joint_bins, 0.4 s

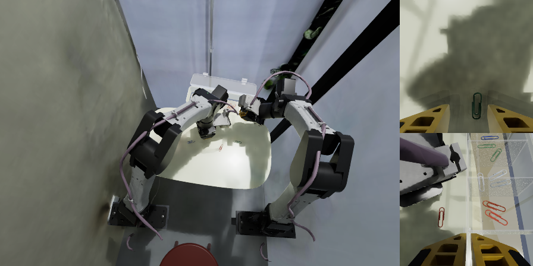R joints -4 110 74 -38 -45 -83, 403 -134 94, 23 70 -67, 97 -15 18, 2. L joints -33 124 92 -57 1 38, 347 8 21, 2 -1 -100, -95 -33 -1, 31. Camera 8 16 817, 38 2 -92, 7 -100 1

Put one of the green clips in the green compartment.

128 128 128 128 128 128 0 128 128 127 130 128 128 84
